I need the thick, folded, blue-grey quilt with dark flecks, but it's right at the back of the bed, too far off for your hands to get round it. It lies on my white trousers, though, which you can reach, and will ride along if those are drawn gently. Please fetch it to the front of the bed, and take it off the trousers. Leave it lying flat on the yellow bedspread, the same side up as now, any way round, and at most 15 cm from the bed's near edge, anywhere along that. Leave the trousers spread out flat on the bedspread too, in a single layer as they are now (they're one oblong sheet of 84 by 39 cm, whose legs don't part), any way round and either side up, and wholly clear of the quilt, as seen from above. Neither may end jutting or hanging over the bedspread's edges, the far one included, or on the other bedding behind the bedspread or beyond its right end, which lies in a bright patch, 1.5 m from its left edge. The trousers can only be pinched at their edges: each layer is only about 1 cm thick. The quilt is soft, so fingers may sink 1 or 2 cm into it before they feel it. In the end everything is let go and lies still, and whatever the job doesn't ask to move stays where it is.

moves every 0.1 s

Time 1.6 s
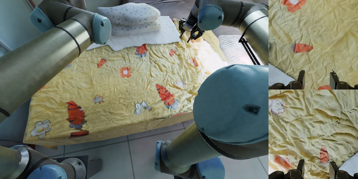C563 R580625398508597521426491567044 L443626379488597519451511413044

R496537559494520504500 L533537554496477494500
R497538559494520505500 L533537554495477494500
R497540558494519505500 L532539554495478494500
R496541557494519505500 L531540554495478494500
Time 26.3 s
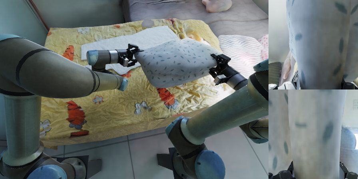C563 R620639371469523592490403521066 L520649385587532539486589458058

R521501477501501500490 L523499480
R520501479 L522500482
R517502481 L519500484501501499490
R516501483 L518500485
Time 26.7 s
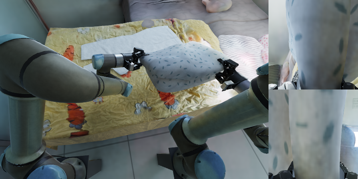C563 R627640364470522593490403520066 L527649378587532538485590458058

R515502484 L516500486
R515502485500501500490 L517502486
R515501485 L517501486500502500490
R515502485 L517501486
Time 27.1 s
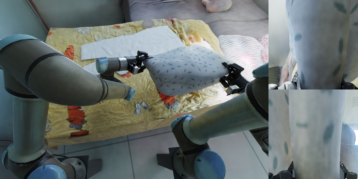C563 R632641359471523593490403521066 L532650374587532537485590458057

R515503485 L517501486
R516503485 L517502486
R515504486500501500490 L516503486
R514504486 L515503486
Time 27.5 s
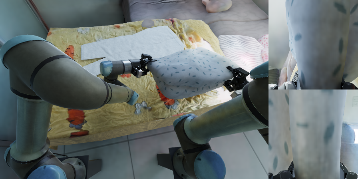C563 R638642352472522593490403520066 L538652368587532536484590458057

R513506487 L515505487501501499490
R514507486 L515507488
R512512488500501500490 L514511489
R511516489 L512514490500501500490
